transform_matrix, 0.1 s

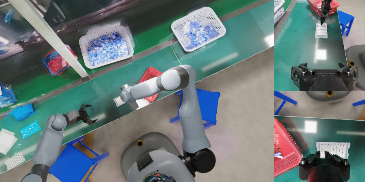R 475 -126 23, 18 -2 -98, 11 99 0, 14. L 499 123 50, -5 -57 -82, -100 9 0, 103. Camera 229 -44 1303, 19 -12 -98, -55 -84 0
right matrix: -0.978 0.105 0.182 0.475 0.104 0.994 -0.016 -0.126 -0.183 0.003 -0.983 0.023; gripper: 0.014
left matrix: -0.077 -0.996 -0.049 0.499 -0.815 0.091 -0.572 0.123 0.574 -0.005 -0.819 0.050; gripper: 0.103

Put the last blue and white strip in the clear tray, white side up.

right matrix: -0.978 0.105 0.182 0.475 0.103 0.995 -0.016 -0.126 -0.183 0.003 -0.983 0.029; gripper: 0.015
left matrix: -0.078 -0.996 -0.049 0.499 -0.814 0.092 -0.573 0.123 0.575 -0.005 -0.818 0.050
